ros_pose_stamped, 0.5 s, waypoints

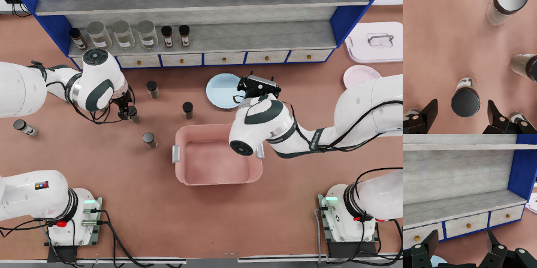R 426 -194 254, 89 -31 -34, -33 -94 0, 71. L 374 323 106, 2 1 -100, 100 3 2, 72. Camera -88 27 1045, 35 0 -94, -1 -100 -1
right_pose: {position: {x: 0.4256, y: -0.1938, z: 0.2537}, orientation: {x: 0.807, y: -0.138, z: 0.566, w: 0.097}}
right_gripper: {position: 0.0711}
left_pose: {position: {x: 0.3745, y: 0.3233, z: 0.1060}, orientation: {x: 0.697, y: 0.717, z: 0.009, w: 0.002}}
left_gripper: {position: 0.0719}

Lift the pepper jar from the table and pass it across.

right_pose: {position: {x: 0.4228, y: -0.1371, z: 0.2434}, orientation: {x: 0.818, y: -0.086, z: 0.565, w: 0.062}}
right_gripper: {position: 0.0723}
left_pose: {position: {x: 0.3776, y: 0.3199, z: 0.0798}, orientation: {x: 0.699, y: 0.715, z: -0.003, w: -0.002}}
left_gripper: {position: 0.0716}
